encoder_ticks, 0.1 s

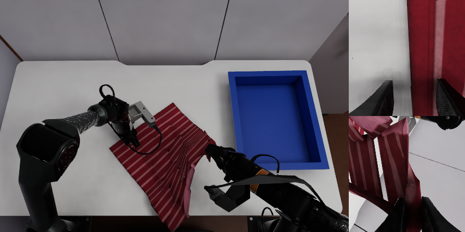R joints 54 43 -29 -24 19 -80, 188 -108 292, 61 64 -47, 15 48 86, 12. L joints -24 118 -67 3 43 26, 322 155 21, -1 1 -100, -79 -62 0, 36. Camera 11 -16 951, 38 0 -93, 0 -100 0
2658,2541,1713,1770,2266,1138,12,1769,3392,1290,2077,2533,2342,36

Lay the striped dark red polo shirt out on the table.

2658,2541,1713,1770,2266,1138,0,1771,3405,1301,2078,2514,2333,35
